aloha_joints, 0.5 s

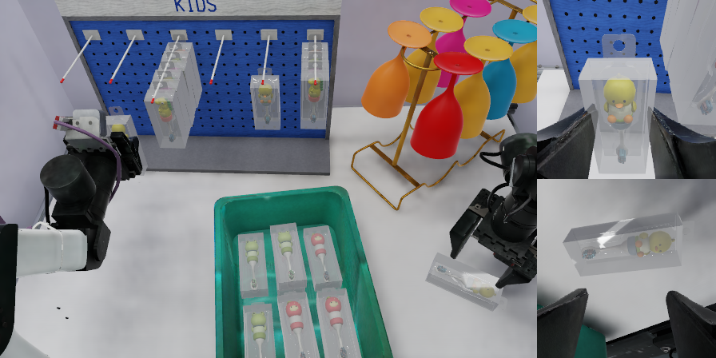R joints -9 86 59 -56 1 33, 246 -325 91, 13 -5 -99, -66 -75 -5, 71. L joints 3 91 33 62 2 -3, 448 309 199, 100 -1 8, -2 -100 4, 48. Camera -122 -4 751, 65 5 -76, 2 -100 -4
[0.046, 1.581, 0.576, 1.090, 0.042, -0.044, 0.53, -0.151, 1.493, 1.029, -0.986, 0.025, 0.577, 0.79]

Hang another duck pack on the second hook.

[0.057, 1.614, 0.645, 1.196, 0.071, -0.028, 0.38, -0.187, 1.499, 1.053, -1.034, 0.079, 0.974, 0.79]
